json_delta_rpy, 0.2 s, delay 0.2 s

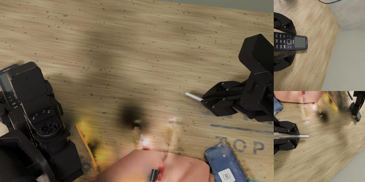R 484 -227 27, 25 54 -81, 90 -44 -1, 6. L 510 145 25, 70 38 -60, 43 -90 -6, 52. Camera 151 -3 853, 39 -9 -92, -4 -100 9

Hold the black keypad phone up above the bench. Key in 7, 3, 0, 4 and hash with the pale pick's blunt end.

{"right": {"position": {"x": 0.1, "y": -0.3, "z": -2.9}, "rotation": {"roll": 0.0, "pitch": 0.1, "yaw": -0.2}, "grip": 0.00}, "left": {"position": {"x": -1.4, "y": 0.2, "z": -1.4}, "rotation": {"roll": 0.2, "pitch": 0.2, "yaw": 0.2}, "grip": 0.50}}
